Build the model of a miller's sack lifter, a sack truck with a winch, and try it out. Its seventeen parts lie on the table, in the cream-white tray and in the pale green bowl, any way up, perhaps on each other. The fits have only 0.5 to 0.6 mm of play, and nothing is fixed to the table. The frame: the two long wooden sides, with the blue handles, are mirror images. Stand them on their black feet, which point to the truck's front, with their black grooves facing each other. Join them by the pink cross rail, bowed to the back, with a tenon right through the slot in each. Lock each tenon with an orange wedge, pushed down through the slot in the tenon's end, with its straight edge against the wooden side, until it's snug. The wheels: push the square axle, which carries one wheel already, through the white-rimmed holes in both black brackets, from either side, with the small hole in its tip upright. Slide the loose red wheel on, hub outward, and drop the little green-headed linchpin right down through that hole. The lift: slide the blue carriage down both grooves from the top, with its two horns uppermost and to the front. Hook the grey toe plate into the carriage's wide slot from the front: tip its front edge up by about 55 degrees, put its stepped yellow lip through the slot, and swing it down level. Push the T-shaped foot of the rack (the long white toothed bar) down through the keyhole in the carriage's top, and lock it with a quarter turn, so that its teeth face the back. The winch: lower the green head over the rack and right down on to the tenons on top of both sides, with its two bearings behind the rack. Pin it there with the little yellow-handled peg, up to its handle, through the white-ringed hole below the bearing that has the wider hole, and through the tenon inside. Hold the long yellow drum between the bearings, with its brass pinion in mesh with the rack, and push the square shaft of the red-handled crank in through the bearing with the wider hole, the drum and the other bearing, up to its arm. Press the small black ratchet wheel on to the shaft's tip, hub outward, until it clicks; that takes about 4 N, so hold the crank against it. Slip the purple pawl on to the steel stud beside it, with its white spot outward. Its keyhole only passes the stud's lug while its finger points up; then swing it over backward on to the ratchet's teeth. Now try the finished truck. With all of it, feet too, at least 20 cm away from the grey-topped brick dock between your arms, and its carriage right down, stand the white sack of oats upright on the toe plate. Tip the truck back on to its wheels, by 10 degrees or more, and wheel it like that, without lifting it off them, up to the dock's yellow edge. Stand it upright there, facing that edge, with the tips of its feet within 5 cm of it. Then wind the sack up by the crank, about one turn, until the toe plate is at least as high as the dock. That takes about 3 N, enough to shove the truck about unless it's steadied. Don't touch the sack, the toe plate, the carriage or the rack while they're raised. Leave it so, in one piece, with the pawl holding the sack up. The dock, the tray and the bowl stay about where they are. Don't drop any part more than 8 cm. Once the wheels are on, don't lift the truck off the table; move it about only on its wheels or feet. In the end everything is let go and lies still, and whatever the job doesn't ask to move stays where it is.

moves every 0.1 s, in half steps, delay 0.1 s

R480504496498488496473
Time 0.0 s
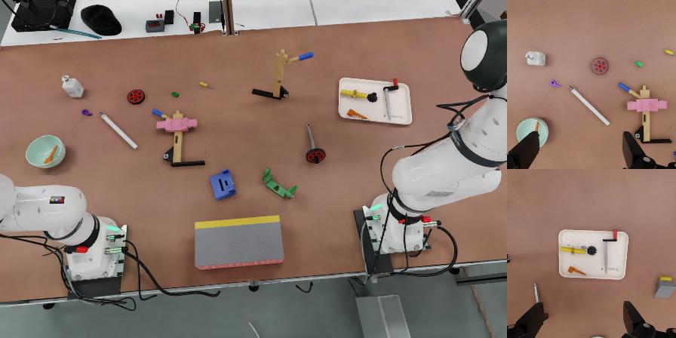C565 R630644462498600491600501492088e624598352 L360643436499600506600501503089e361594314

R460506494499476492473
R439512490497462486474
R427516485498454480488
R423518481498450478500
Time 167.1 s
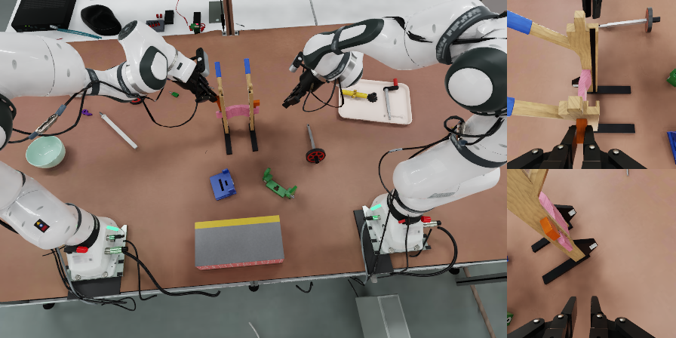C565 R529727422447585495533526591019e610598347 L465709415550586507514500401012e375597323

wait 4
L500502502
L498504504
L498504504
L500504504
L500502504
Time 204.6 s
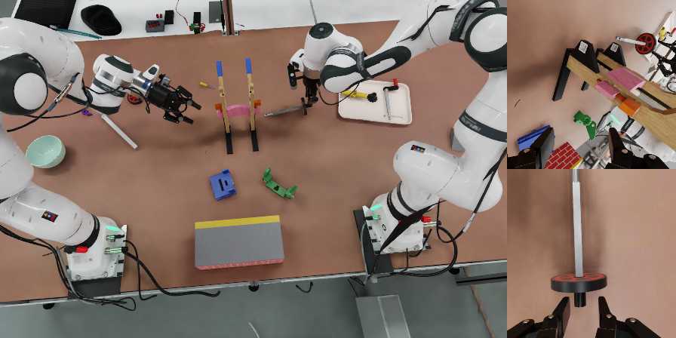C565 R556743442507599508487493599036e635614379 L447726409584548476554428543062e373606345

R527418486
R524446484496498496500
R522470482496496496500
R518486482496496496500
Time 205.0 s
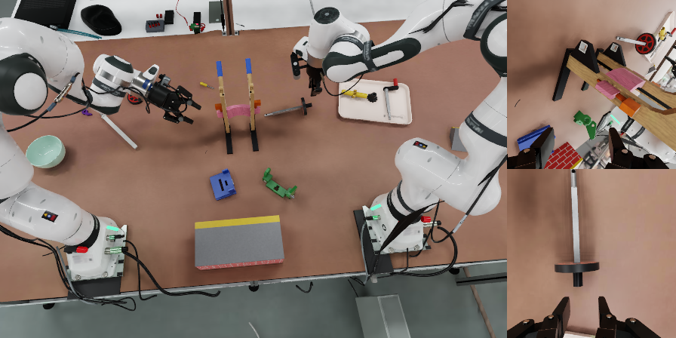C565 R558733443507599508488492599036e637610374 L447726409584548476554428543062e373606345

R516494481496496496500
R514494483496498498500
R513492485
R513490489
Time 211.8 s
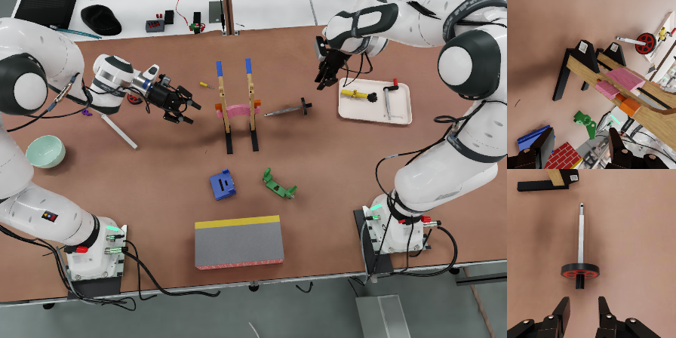C565 R562729445470595492488505599036e613600356 L447726409584548475554428543062e373606345

R503538484492502499500
R503518494
hold
R498490502
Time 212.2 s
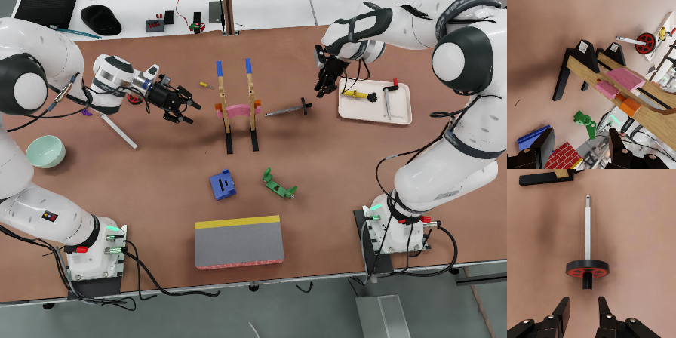C565 R563736442470595487488509599036e612602359 L447726409584548475554428543062e373606345

R498488504
R498488502
R498490500
R500492498
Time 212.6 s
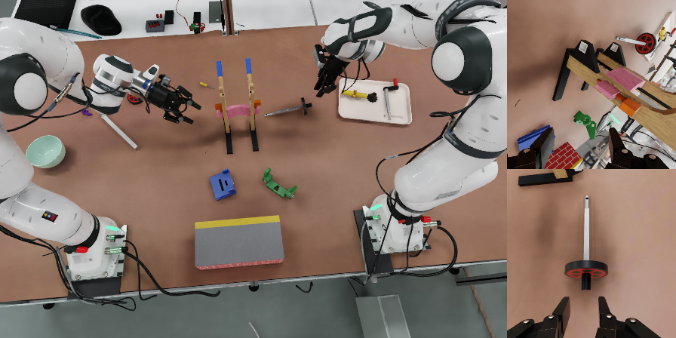C565 R562735443470595488488509599036e612602359 L447726409584548475554428543062e373606345

R500492496
R500494496
R501494494
R501496494
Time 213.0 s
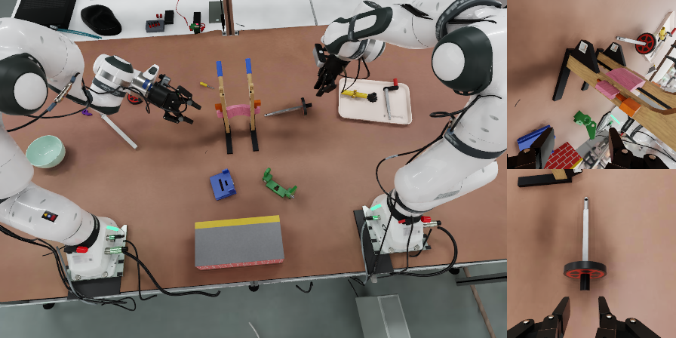C565 R562735443470595488488508599036e612602359 L447726409584548475554428543062e373606345

R503498494
R503500492
R503500492
R503500494
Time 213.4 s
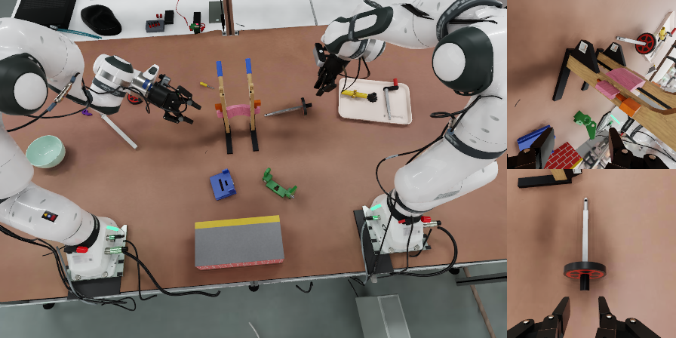C565 R562734443470595488488508599036e612601359 L447726409584548475554428543062e373606345

R503500494
R502500496
hold
hold
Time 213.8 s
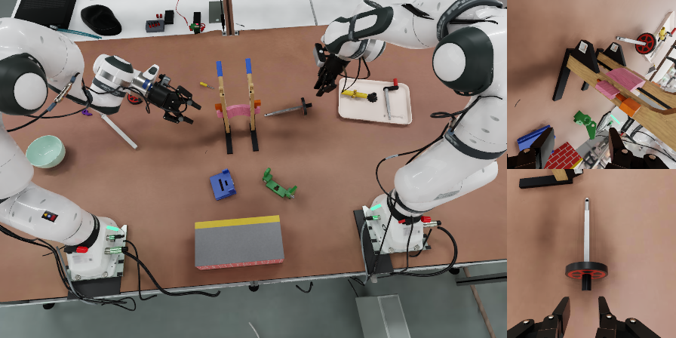C565 R562734442470595488489509599036e612601359 L447726409584548475554428543062e373606345

hold
hold
hold
R496514500502500500512
R494526497502500500512
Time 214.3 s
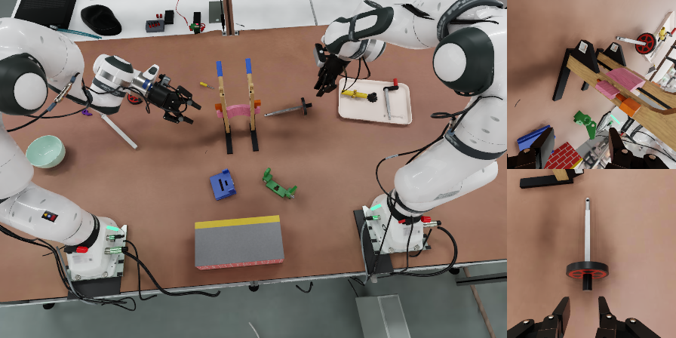C565 R562734442470595488489509599036e612601359 L447726409584548475554428543062e373606345

R490532497502500500512
R488532503
R485532507
R483534511
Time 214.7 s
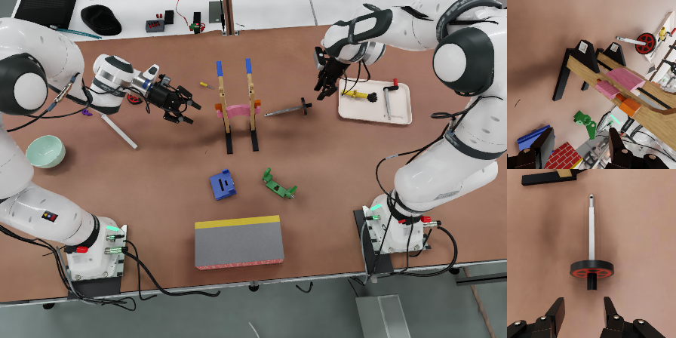C565 R563736440471595487488510599047e612601359 L447726409584548475554428543062e373606345

R483536513
R481540514
R481542514
R481540514
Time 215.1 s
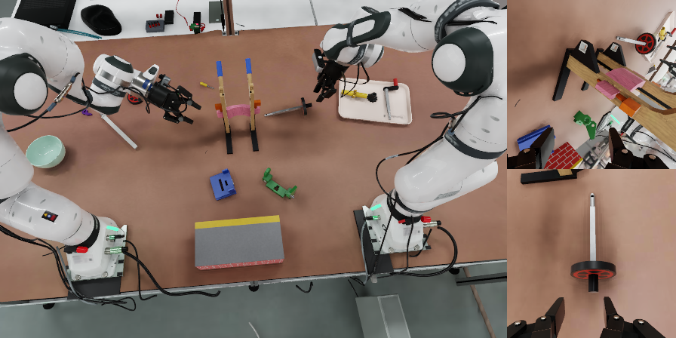C565 R562738439471595487489510599047e612602359 L447726409584548475554428543062e373606345

R482534516
R484528517
R486524517
R486522517
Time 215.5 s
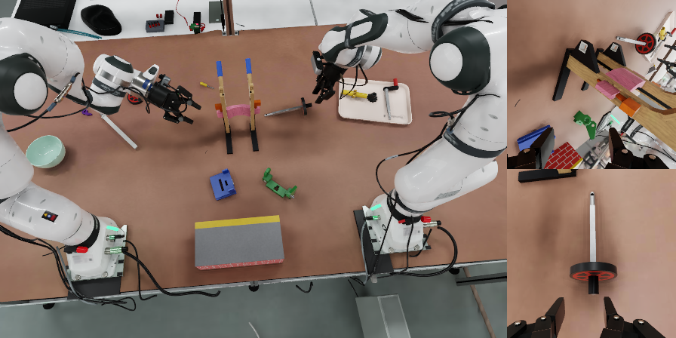C565 R562740439471595487489510599047e611602360 L447726409584548475554428543062e373606345

R486522517
R489522515
R491516513
R493508511
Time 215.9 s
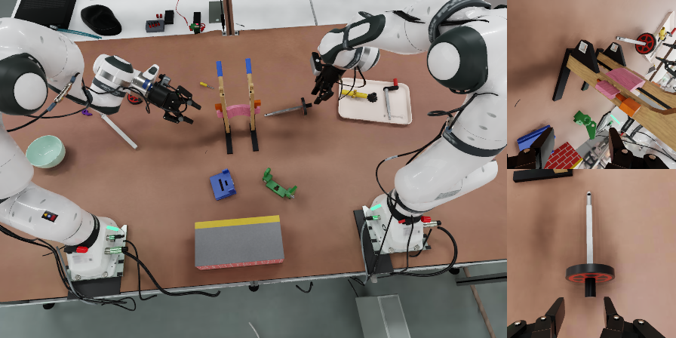C565 R561742440471595489489509599047e611603362 L447726409584548476554428543062e373606345

R495500510
R497496506
R500494502
R502496498
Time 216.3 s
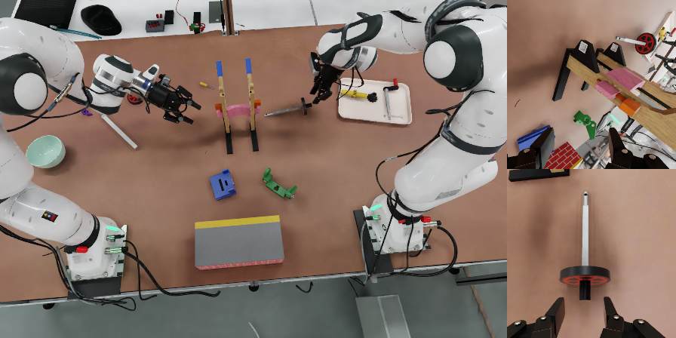C565 R560743441470595489489508599047e610604363 L447726409584548476554428543062e373606345

R502496496
R502498496
R502498496
R502498496
R502498496
R502498496
R502498496
R502498496
R502498496
R502498496
R502498496
R502498498
R502498498
R496514496506498501500
R493528493512498501500
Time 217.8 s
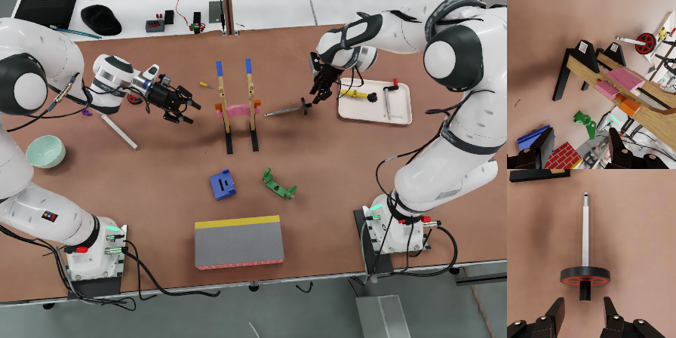C565 R559743441470595488488508599047e610604363 L447726409584548476554428543062e373606345

R493532493514498501500
R491538493514498501500
R488538495514498499500
R488536499512498499500
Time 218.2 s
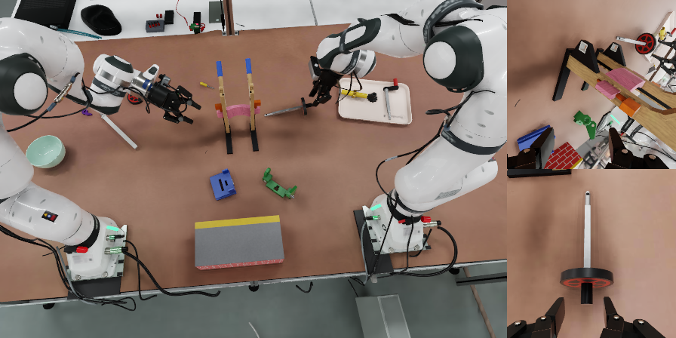C565 R559746440468595492487504599047e610604363 L447726409584548476554428543062e373606345

R488534501510500499500
R488532503508500499500
R490532505506500499500
R487534507
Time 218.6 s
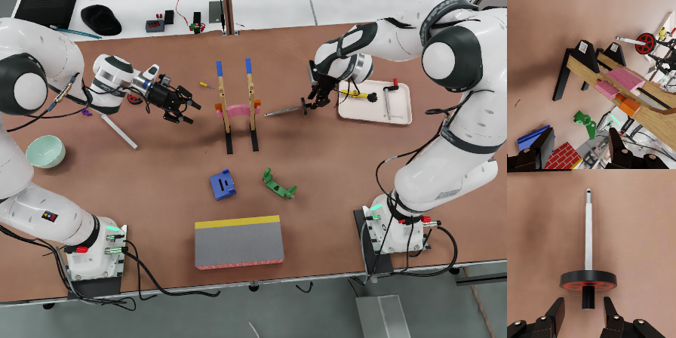C565 R558749439468595495486501599047e609605364 L447726409584548476554428543062e373606345

R487532507
R489528507
R489522509
R489516509
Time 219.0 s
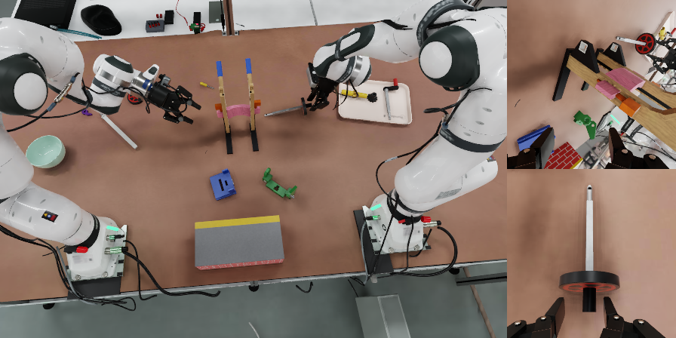C565 R558751439469595495486501599047e608605365 L447726409584548476554428543062e373606345

R489514511
R489514511
R489514511
R489512507
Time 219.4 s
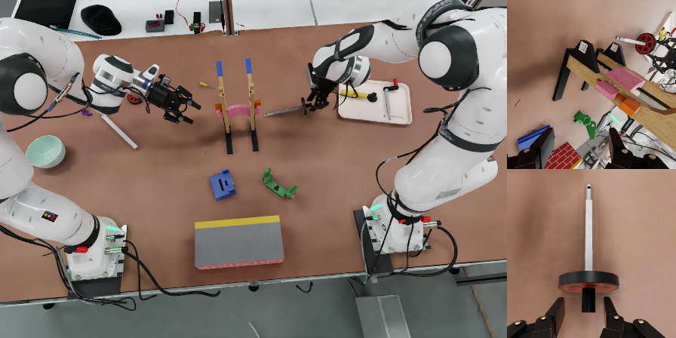C565 R558752439469595496486500599047e608606366 L447726409584548476554428543062e373606345

R493510505
R495506506
R497500506
R500498504
